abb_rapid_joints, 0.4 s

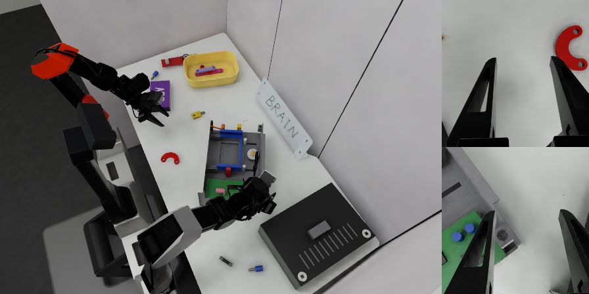R joints 5 99 -64 3 13 -10, 421 -265 165, 73 33 -60, 42 -91 0, 47. L joints -33 76 -41 13 -4 6, 228 172 141, 51 -48 -71, -68 -73 0, 42. Camera 107 -571 1157, 23 45 -86, 90 -45 0
T_ROB_R: MoveAbsJ [4.9,99.3,-63.5,3.0,12.6,-9.8], vmax, fine, tool0;
T_ROB_R: g_MoveTo 47.5;
T_ROB_L: MoveAbsJ [-32.7,75.8,-41.5,13.0,-4.3,6.2], vmax, fine, tool0;
T_ROB_L: g_MoveTo 41.7;

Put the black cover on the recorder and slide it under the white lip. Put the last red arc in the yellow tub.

T_ROB_R: MoveAbsJ [-2.2,104.3,-68.3,3.0,13.8,-10.4], vmax, fine, tool0;
T_ROB_R: g_MoveTo 48.3;
T_ROB_L: MoveAbsJ [-41.2,81.6,-40.7,9.5,2.2,-1.1], vmax, fine, tool0;
T_ROB_L: g_MoveTo 42.0;
